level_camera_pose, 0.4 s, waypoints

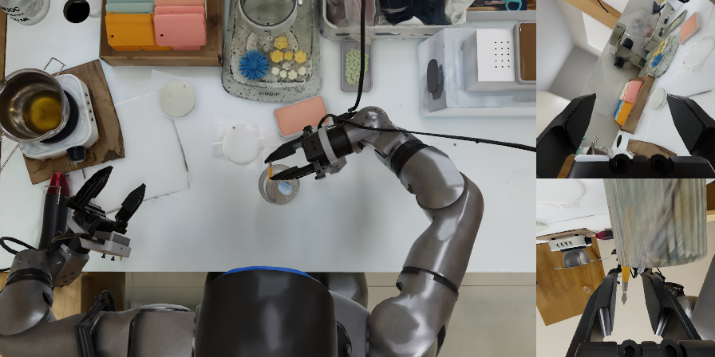R -16 769 72, -90 27 -34, 29 -18 -94, 26. L -255 746 49, 61 0 79, 38 88 -29, 75. Camera 878, -3 100 7, 100 3 0
R496692268410527466529482406026 L436686262561500579538588471075

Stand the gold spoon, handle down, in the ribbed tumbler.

R499689269410528466530482406028 L431695254568550554488580441059
